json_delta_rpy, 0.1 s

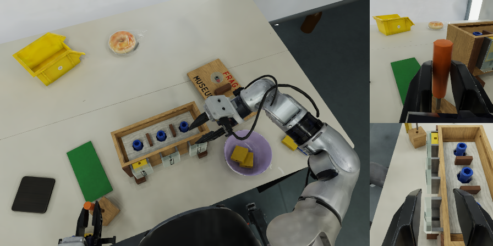R 274 -90 165, -5 86 -50, 100 6 0, 34. L 206 187 116, 96 -29 -3, -29 -96 0, 16. Camera 82 8 688, 40 -14 -91, -34 -94 0

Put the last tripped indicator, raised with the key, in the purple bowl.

{"right": {"position": {"x": 0.0, "y": -0.3, "z": -0.1}, "grip": 0.42}, "left": {"position": {"x": -0.2, "y": -0.5, "z": -0.8}, "grip": 0.00}}
